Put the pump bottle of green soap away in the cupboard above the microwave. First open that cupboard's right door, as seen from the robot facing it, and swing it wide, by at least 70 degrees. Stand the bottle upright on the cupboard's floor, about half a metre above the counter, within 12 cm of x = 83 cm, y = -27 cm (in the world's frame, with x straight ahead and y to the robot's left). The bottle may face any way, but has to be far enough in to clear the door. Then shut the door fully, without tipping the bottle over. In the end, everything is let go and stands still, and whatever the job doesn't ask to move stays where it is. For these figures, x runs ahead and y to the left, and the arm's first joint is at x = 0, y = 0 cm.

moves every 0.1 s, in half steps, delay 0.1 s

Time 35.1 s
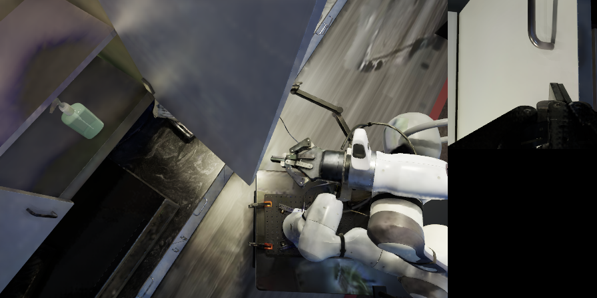C573 R525660297413544521476500403000e652714225

R465506541498494492500
R478506530
R489508523
R492512520
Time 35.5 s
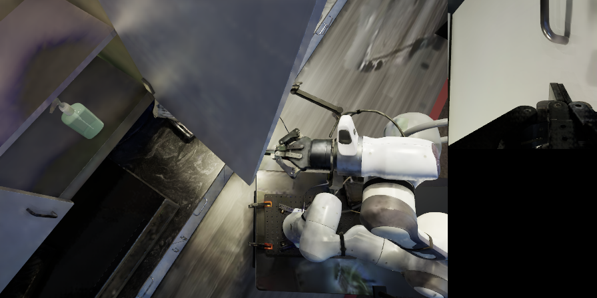C573 R521660299413545519479500402000e651708230

R492514520
R492516520
R492514516
R490510511
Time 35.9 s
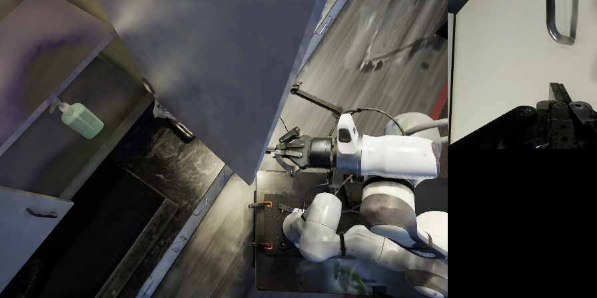C573 R521660301414546519479501402000e651707231

R493506506
R497502503
hold
hold
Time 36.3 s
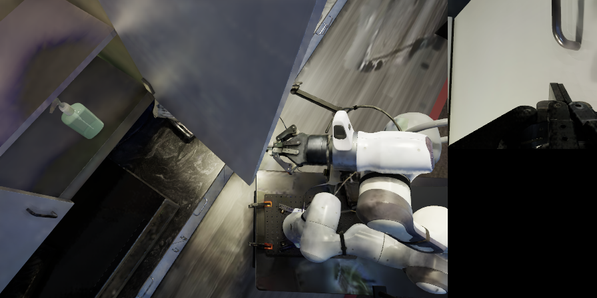C573 R520661302414547518480500402000e651707234

hold
hold
hold
hold
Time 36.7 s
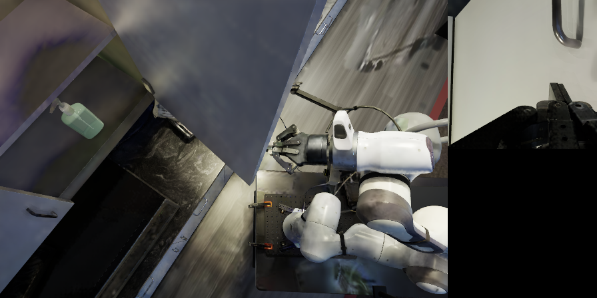C573 R520661302413547518479500402000e651707234

R494502493
R487502487
R470502476
R457504467
R441504452
R431504442
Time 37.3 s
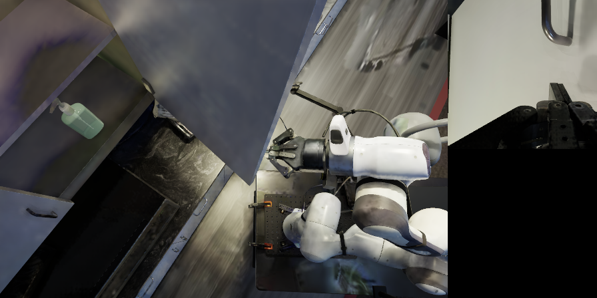C573 R516661298414546520478501402000e650706233

R408504425
R390504409
R363506397
R343506393
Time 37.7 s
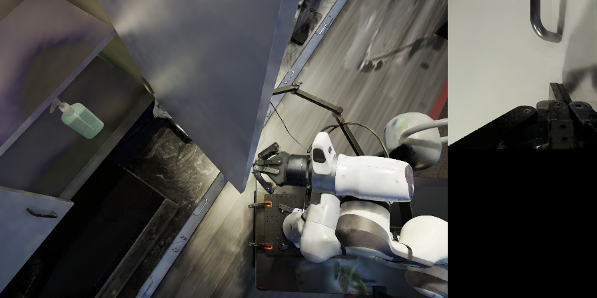C573 R506661289414546521477502403000e647703232

R331506400494496499500
R322506408494498499500
R316504424494498499500
R311498438
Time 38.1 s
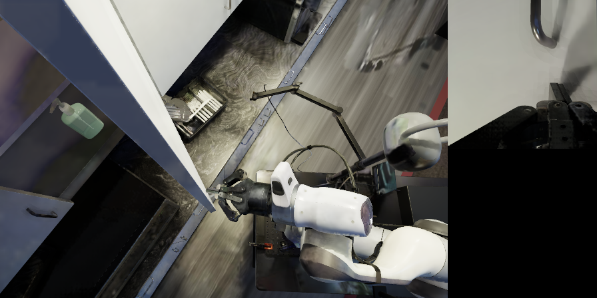C573 R480663272413545521478502402000e636692231

R305496456
R299494467494500499500
R294494481494500499500
R292494491
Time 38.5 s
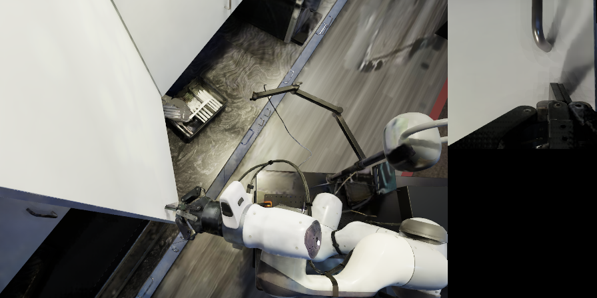C573 R454665263413545520478502402000e618680232

R290492506
R290490517
R294490532
R296488542
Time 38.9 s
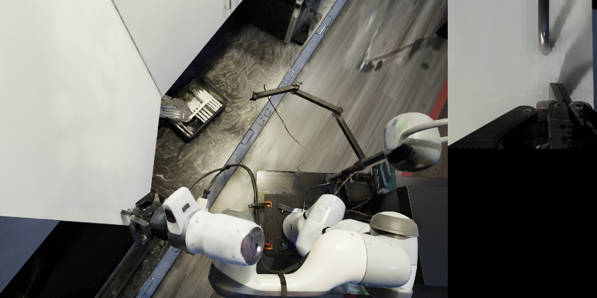C573 R430666262414546521478502402000e597673236

R311486551
R322484556492498502500
R342482562492498502500
R359482564492498502500
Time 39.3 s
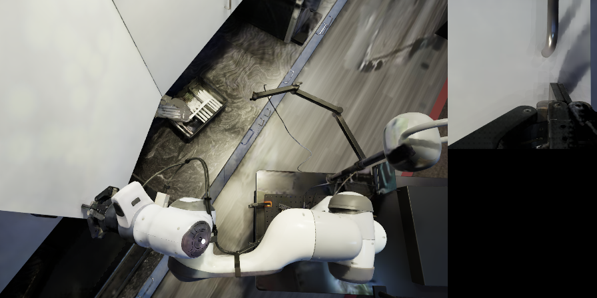C573 R405667267414546521478503403000e573671249

R381486563492500500500
R397488559492500500500
R416490546493500497500
R431494539493500497500
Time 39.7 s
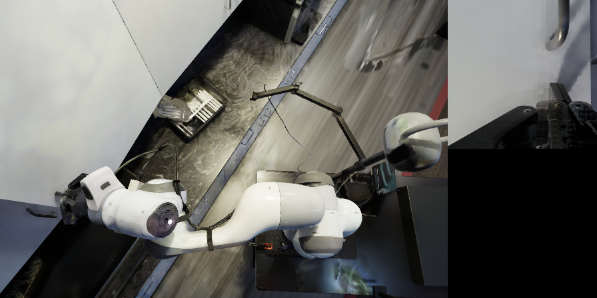C573 R388666274412544520479502402000e557676262

R450494530495502495500
R465494527497502495500
R478494522
R488496519
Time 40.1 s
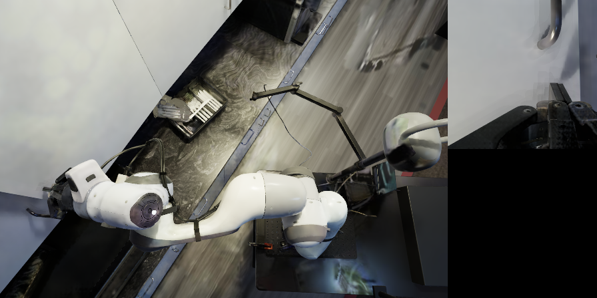C573 R381666277412544518479500402000e548680267

R494498518
R498500519
R500502518
R500502518
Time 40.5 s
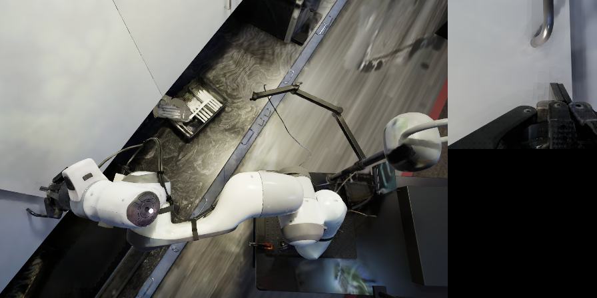C573 R380665277412544518479499402000e546681268

R499500515
R498500509
R497500505
hold
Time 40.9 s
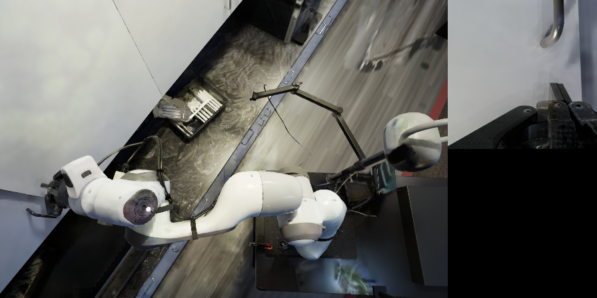C573 R380665279413546519478500402000e545682268

hold
hold
hold
R497500503
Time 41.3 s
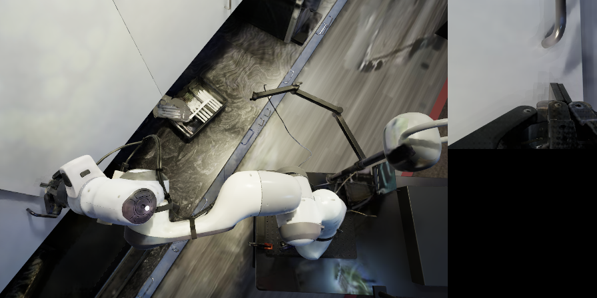C573 R380665279413546519478500402000e544683268

R489500507
R484502510
R478502513
R480500511
R482500510
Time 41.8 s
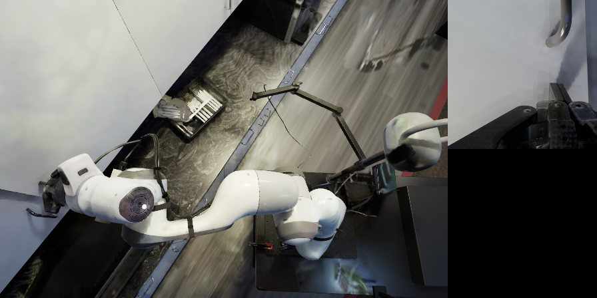C573 R378666281414547519478500402000e543684269

R483498508
R485498508
R491496504
R493496504
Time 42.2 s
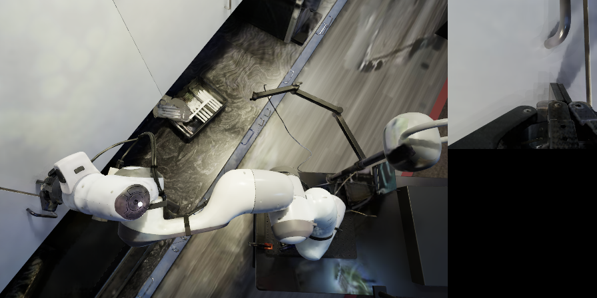C573 R376666281414547519478500402000e540685269

R494498508
R496498507
R496498507
R496498507
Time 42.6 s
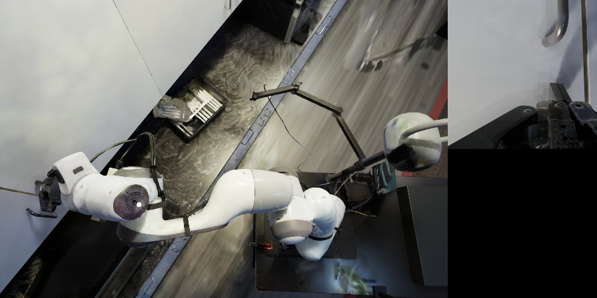C573 R376666281414547519478500402000e540685269

R496498507
R496498507
R496498507
R496498507
R496498507
R496498507
R496498507
R503498503
R510498498
R531500484
R550500470
R581502452498500499500
R608506436497502495500
R616512434496504493500
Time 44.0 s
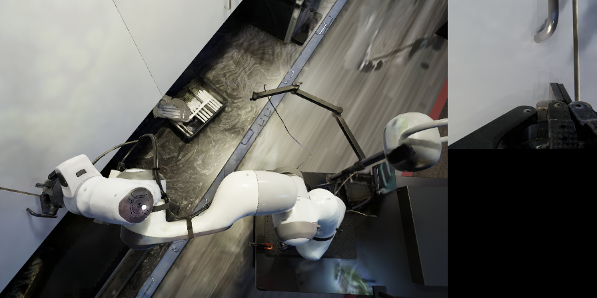C573 R379664278413546518480500402000e544683267

R615518440498504492500
R594528455501504494500
R576534472501504494500
R553538488501504496500
